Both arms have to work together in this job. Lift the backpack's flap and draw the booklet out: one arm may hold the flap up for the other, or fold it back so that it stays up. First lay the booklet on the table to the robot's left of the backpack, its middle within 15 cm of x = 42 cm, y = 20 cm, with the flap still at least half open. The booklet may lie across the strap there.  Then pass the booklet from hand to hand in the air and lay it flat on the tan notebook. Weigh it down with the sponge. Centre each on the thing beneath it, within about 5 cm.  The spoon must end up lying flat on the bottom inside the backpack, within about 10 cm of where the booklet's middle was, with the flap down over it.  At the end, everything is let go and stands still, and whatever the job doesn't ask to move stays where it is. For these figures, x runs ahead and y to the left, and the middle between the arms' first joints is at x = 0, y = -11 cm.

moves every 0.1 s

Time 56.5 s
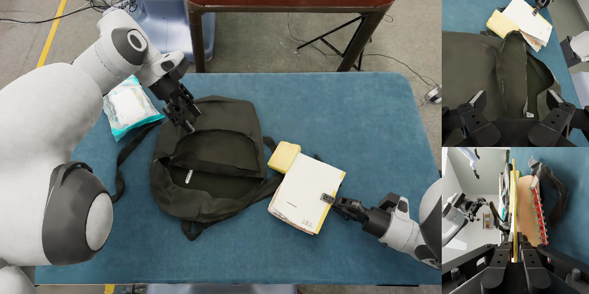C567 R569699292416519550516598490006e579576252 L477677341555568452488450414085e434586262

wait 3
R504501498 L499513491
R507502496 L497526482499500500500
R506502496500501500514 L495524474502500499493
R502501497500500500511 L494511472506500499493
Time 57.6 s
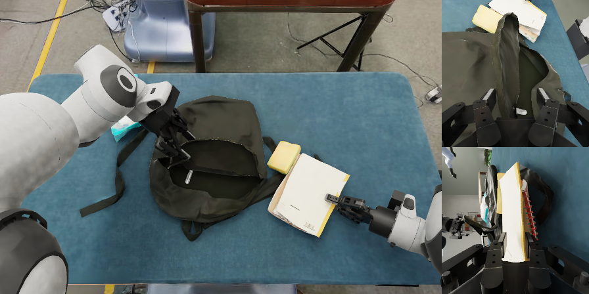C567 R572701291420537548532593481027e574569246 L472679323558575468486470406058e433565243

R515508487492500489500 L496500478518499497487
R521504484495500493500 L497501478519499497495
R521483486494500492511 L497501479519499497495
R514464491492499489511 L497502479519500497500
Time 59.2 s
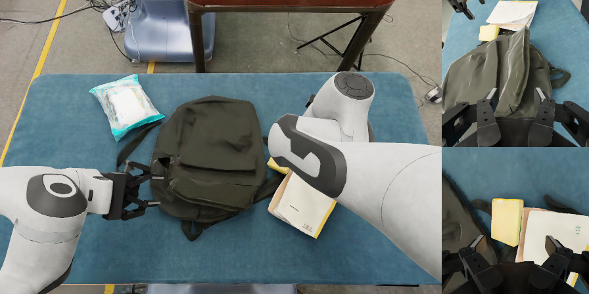C567 R547686325498600501589502454085e549554226 L452671292565573519488535407051e430547194

R491502513497500495500 L445479499
R513502494 L472493498
R508499495 L494500500
R495500500 L506503499
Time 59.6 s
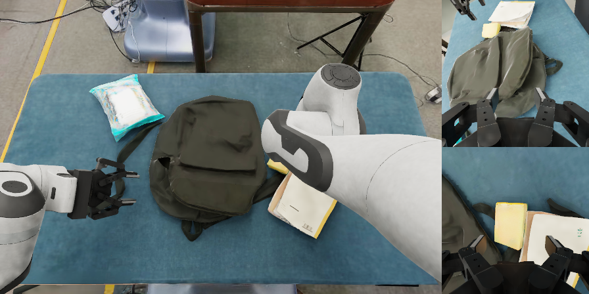C567 R548686326500600500589500454085e547556229 L441667292566573518487535407051e428547191

R497502500 L500503499
R504501500 L498501499
R503499500 L499501498
hold
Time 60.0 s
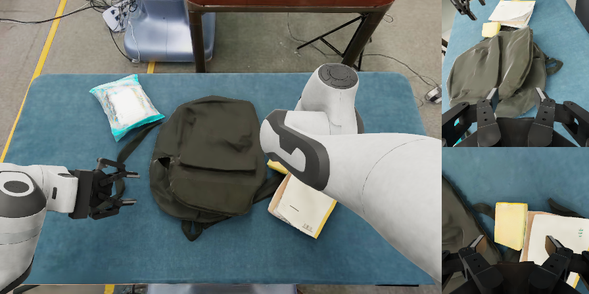C567 R548687326501600500589500454085e546556230 L441667292565573518487534407051e428547191

R498500499
hold
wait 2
R500512510494502492500
R499524521489505483500
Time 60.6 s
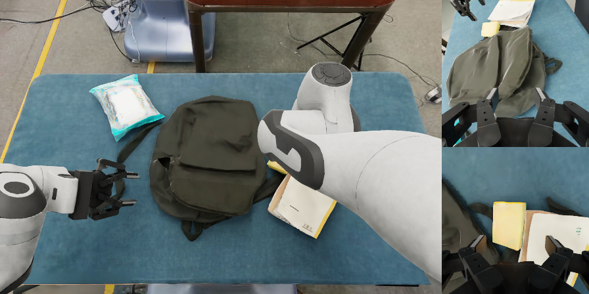C567 R548689327508600495587491452085e543559233 L441668291565574518487534407051e428547191

R496534531487506478500
R496533530488506480500
R505527515492504488500
R509524507495502494500
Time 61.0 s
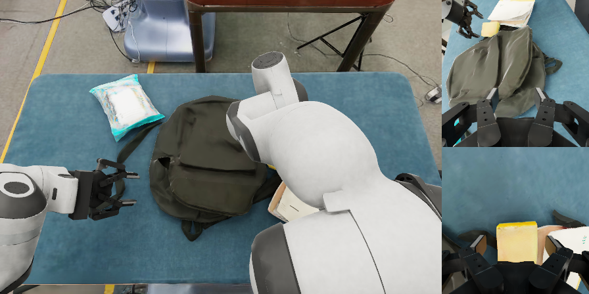C567 R548703335531593480578463450085e530575250 L441668291565574518487534407051e429547191

R509524497
R507523497
R502513500501500500482
R500504500501500500482
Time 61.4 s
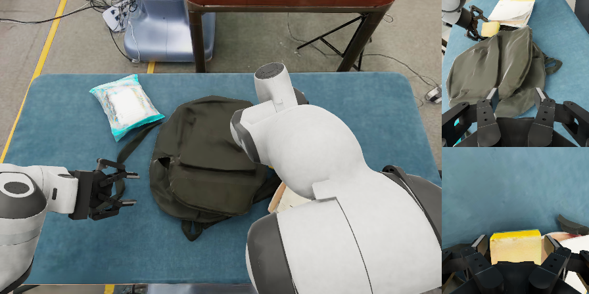C567 R551710334532593479578462450077e530579253 L441668291565574518487534407051e429547191

R498498501500500500470
R500499499500500500479
R500500500500500500463
R499500500500500500470
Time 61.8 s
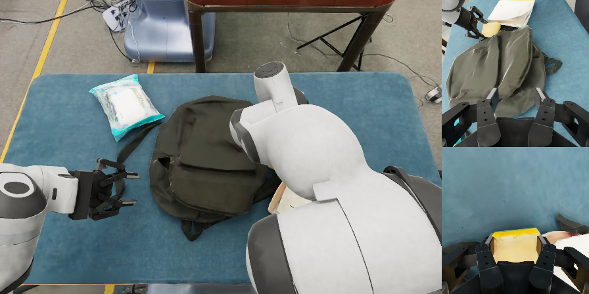C567 R550709334532593479577462449055e530578253 L441668291565574518487534407051e429547191

R499501500500499500470
R499501500500499500470
hold
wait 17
R498477501
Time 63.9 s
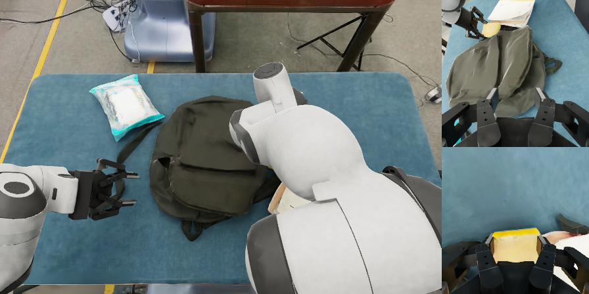C567 R550709335532593480578462450055e530577251 L441668291565574518487534407051e429547191

R495453502
R502448488504500507490
R510463473508499512490
R520492462510498514490
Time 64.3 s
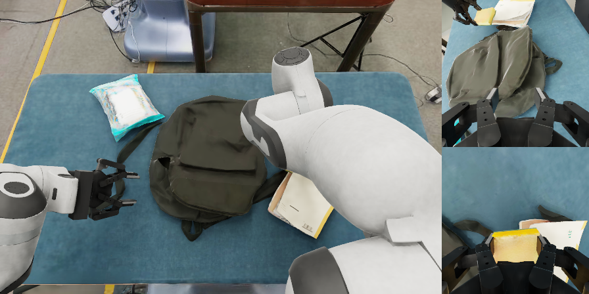C567 R552692329520597486582476448055e538564240 L441668291565574518487534407051e429547191

R517501464509498513490
R508501478506499510490
R509500477506499510490
R511499474508499512490
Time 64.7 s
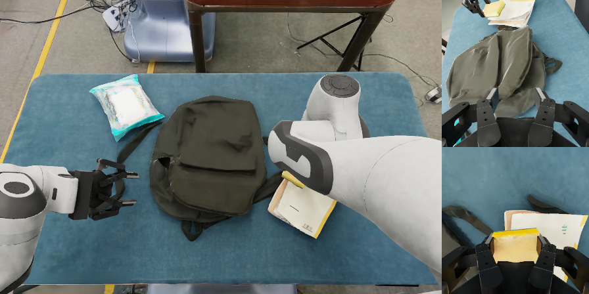C567 R557692319504600496585494448055e548556230 L441668291565574518487534407051e429547191

R511500474507499510490
R512500473507499510490
R507501477507498511490
R509502476507498511490
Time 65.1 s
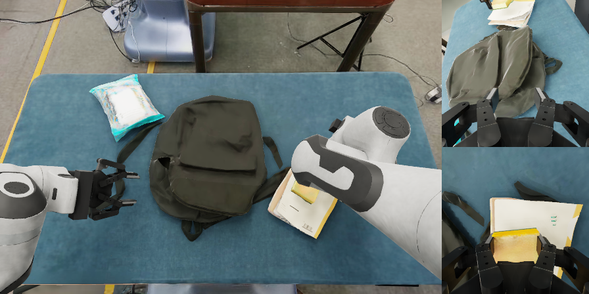C567 R563693308489599506586513450055e554552222 L441668291565574518487534407051e429547191

R508507482505499507490
R501511491503499505490
R500515493503500504490
R503510494502500503490
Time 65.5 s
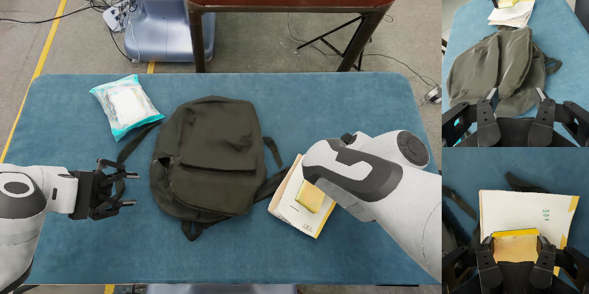C567 R565697304481598510584522451055e555552222 L441668291565574518487534407051e429547191

R501507497
R499507500
R498509501
R500508501
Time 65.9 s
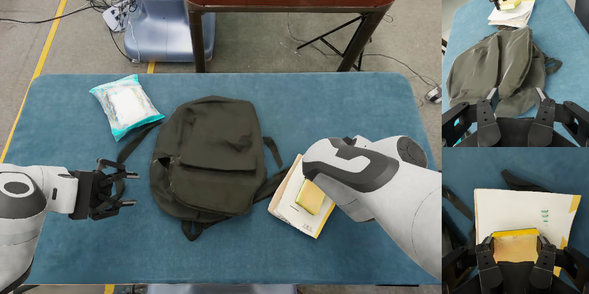C567 R565700303480597511584522451055e555553225 L441668291565574518487534407051e429547191

R500506500
R500506500
R499505500
R499503500
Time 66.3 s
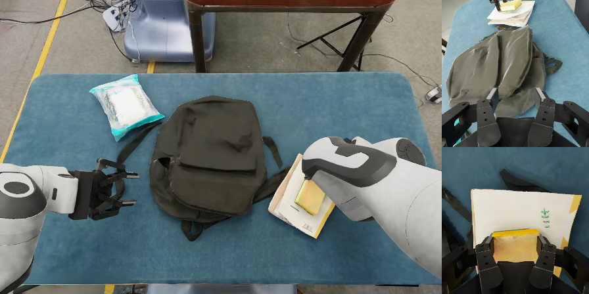C567 R565701303480597511584523451055e554554226 L441668291565574518487534407051e429547191

R499503500
R499503500
R499502500
R499502499
R499502499
R499502499
R499502499
R499502499
R499502499
R499502499
R499502499
R499502499
R499502499
R499502499
R499502499
R499502499
R499502499
R499502499
R499502499
R499502499
R499502500
R499502499
R499502500
R499502499
R499502499
R499502499500500500523
R499502499500500500523
